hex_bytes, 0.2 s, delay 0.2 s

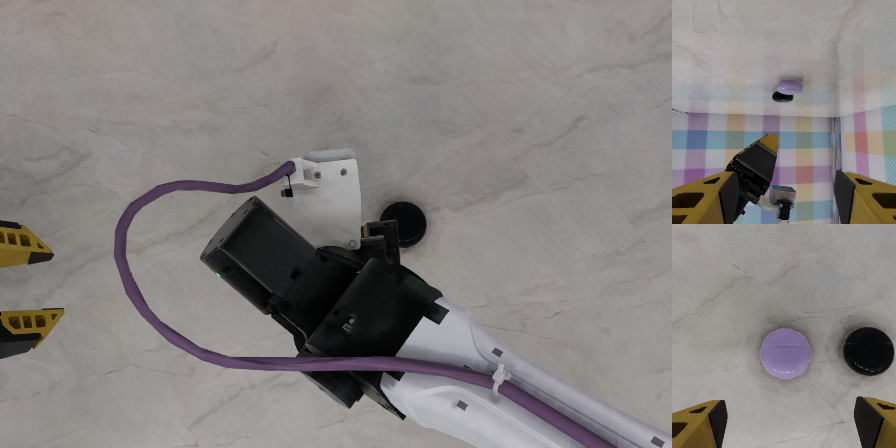R -9 672 182, -5 83 55, 99 -1 11, 66. L -248 649 140, 80 56 23, -29 1 96, 49. Camera 780, 0 96 29, 100 0 0

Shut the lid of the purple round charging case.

done
